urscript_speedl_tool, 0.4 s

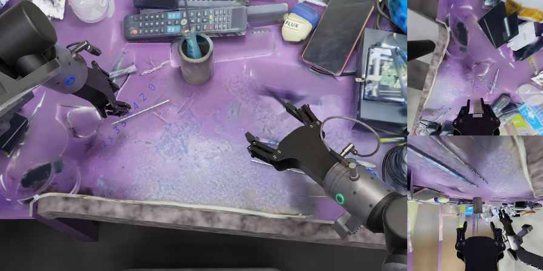R 111 717 243, -53 50 69, -80 0 -60, 69. L -131 765 306, 32 94 14, -45 2 89, 32. Camera 851, 1 95 30, 100 -1 0

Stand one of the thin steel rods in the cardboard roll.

speedl(in_tool([0.000, 0.000, 0.000, 0.00, 0.00, 0.00]), a=5) # right
rq_move(0) # right
speedl(in_tool([0.023, -0.006, 0.014, -0.01, 0.17, 0.03]), a=5) # left
rq_move(157) # left
